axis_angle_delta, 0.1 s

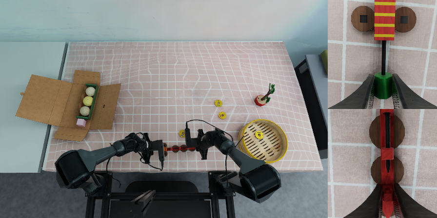R 169 -186 21, -1 18 -98, 100 7 0, 11. L 153 49 22, 0 -21 -98, -100 -7 1, 19. Camera 6 -21 1016, 35 0 -94, 0 -100 0

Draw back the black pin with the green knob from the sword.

right position: 0.0 0.0 0.0; gripper: 0.6
left position: -0.2 2.2 -0.1; rotation: 0.17 -0.88 -0.45 0.7; gripper: 0.5
